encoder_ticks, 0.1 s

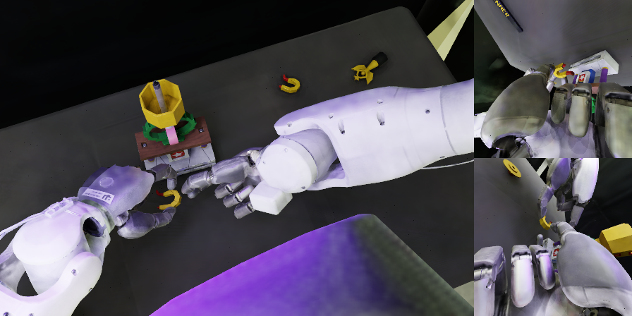R joints 97 -33 -38 95 34 -13 -15, 418 21 108, 7 98 -18, -3 18 98, 28, tips -30 -78 200, -25 -112 197, -14 -76 99, 6 -79 90, 22 -88 79. L joints 60 -54 9 104 -100 10 -7, 418 56 109, -5 -42 -90, 95 -30 9, 27, tips -44 78 196, -42 115 196, -18 73 100, 1 74 93, 22 80 85. Camera 187 29 789, 35 -14 -93, -37 -93 0
3157,1667,1616,3125,2434,1905,1883,28,-30,-78,200,-25,-112,197,-14,-76,99,6,-79,90,22,-88,79,2733,1432,2153,3231,905,2164,1967,27,-44,78,196,-42,115,196,-18,73,100,1,74,93,22,80,85

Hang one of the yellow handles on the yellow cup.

3153,1676,1620,3120,2439,1901,1885,27,-30,-78,200,-25,-112,197,-14,-76,99,6,-79,90,22,-88,79,2733,1432,2153,3231,905,2164,1967,0,-44,78,196,-42,115,196,-18,73,100,1,74,93,22,80,85
